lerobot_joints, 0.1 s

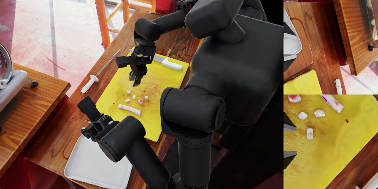R joints -53 -37 70 -105 -76 73 -20, 386 -78 72, 17 24 -96, 83 -56 1, 37. L joints 17 19 21 -153 34 89 4, 351 294 190, 69 -6 -72, -14 -99 -5, 29. Camera -48 545 993, 31 -50 -81, -85 -53 1
{"right_j1.pos": -53.5, "right_j2.pos": -37.2, "right_j3.pos": 70.1, "right_j4.pos": -104.7, "right_j5.pos": -76.1, "right_j6.pos": 72.7, "right_j7.pos": -19.5, "right_grip.pos": 34, "left_j1.pos": 16.8, "left_j2.pos": 19.5, "left_j3.pos": 21.3, "left_j4.pos": -153.4, "left_j5.pos": 34.3, "left_j6.pos": 89.3, "left_j7.pos": 4.1, "left_grip.pos": 27}

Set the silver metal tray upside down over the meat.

{"right_j1.pos": -51.9, "right_j2.pos": -43.3, "right_j3.pos": 68.9, "right_j4.pos": -109.0, "right_j5.pos": -77.9, "right_j6.pos": 70.5, "right_j7.pos": -20.8, "right_grip.pos": 36, "left_j1.pos": 11.4, "left_j2.pos": 25.7, "left_j3.pos": 22.7, "left_j4.pos": -140.6, "left_j5.pos": 76.9, "left_j6.pos": 89.4, "left_j7.pos": 45.3, "left_grip.pos": 25}
